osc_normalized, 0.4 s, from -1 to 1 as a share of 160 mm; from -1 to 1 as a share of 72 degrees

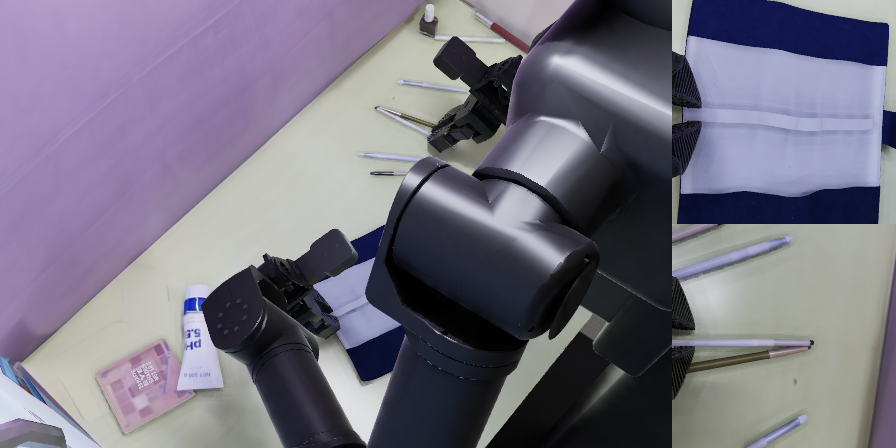R 290 -226 15, 49 7 -87, 13 -99 0, 14. L 226 146 17, -16 -40 -90, -93 36 0, 11. Camera -71 500 1220, 29 -36 -89, -78 -62 0

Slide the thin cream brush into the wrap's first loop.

[-0.001, 0.017, -0.025, 0.000, 0.000, 0.000, 0.73, 0.000, 0.000, 0.000, 0.000, 0.000, 0.000, 1.00]
